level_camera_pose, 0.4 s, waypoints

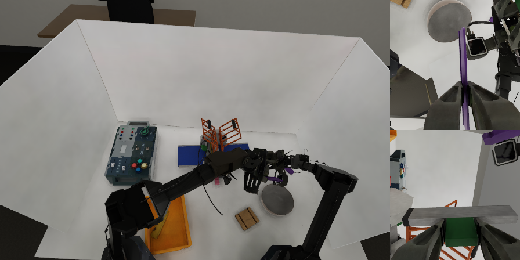R 278 744 441, -97 -22 -6, 23 -96 -17, 32. L 274 664 316, 60 79 6, 32 -31 89, 2. Camera 980, 2 78 62, 100 -3 0
R570686360403478494523404483032 L568666329560579506532469589002

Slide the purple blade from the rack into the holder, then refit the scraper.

R570686360403478494523404484000 L565641350583553515496480598000
